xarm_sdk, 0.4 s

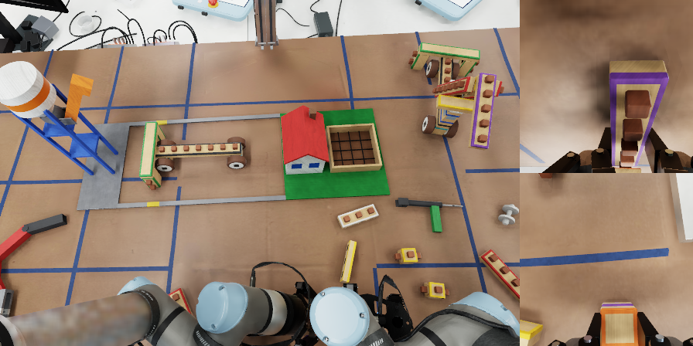R 195 -178 43, -1 -26 -97, -100 8 0, 31. L 200 -113 19, -5 -61 -79, 100 -8 -1, 31. Camera 192 -19 828, 41 5 -91, 0 -100 -5
right.set_servo_cartesian([194.9, -177.8, 42.7, -179.7, -15.0, -94.4])
right.set_gripper_position(298)
left.set_servo_cartesian([199.7, -113.2, 19.0, -179.6, 37.8, 85.7])
left.set_gripper_position(302)

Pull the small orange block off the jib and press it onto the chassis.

right.set_servo_cartesian([195.3, -177.6, 59.5, -179.7, -14.9, -94.4])
right.set_gripper_position(2)
left.set_servo_cartesian([199.7, -113.2, 19.0, -179.7, 37.9, 85.7])
left.set_gripper_position(1)
